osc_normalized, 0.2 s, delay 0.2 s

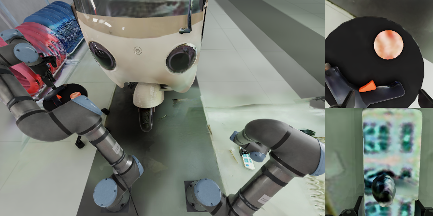R 289 -713 17, 0 0 -100, -10 -100 0, 68. L 565 655 551, -1 -1 -100, -86 -51 1, 88. Camera -76 -34 1124, 62 0 -79, -1 -100 -1

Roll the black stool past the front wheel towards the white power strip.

[0.001, -0.002, 0.176, 0.000, 0.000, 0.000, -1.00, 0.007, -0.012, -0.134, -0.005, 0.008, -0.027, -1.00]
